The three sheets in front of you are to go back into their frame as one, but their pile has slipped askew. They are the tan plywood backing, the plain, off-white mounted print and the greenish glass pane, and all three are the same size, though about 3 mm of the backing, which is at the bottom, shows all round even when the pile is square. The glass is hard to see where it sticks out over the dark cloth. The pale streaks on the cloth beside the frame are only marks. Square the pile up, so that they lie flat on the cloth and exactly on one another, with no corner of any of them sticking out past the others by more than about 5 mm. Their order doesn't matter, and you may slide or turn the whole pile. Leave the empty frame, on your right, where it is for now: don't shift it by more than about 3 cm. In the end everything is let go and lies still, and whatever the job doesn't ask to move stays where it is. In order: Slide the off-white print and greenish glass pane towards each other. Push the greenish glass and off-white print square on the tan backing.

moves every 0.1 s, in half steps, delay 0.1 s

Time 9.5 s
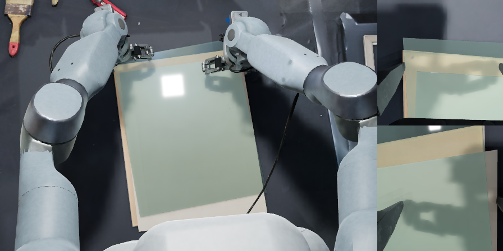C580 R522865356489599500599511503103e572729302 L459865360510599503597489523102e436729292

R499488510506514497500 L485482463504520500500
R503490510506514497500 L485482439504518500500
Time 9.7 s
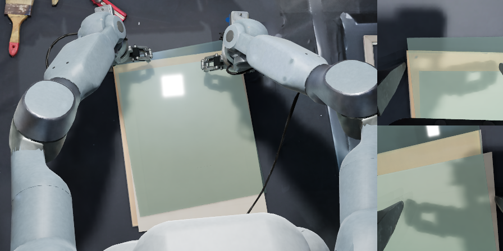C580 R522865357490599503599510498102e573728303 L457863358510599505598490517102e429726292

R505490516506514497500 L488482423502520500500
R503492508504508498500 L502488446500514498500
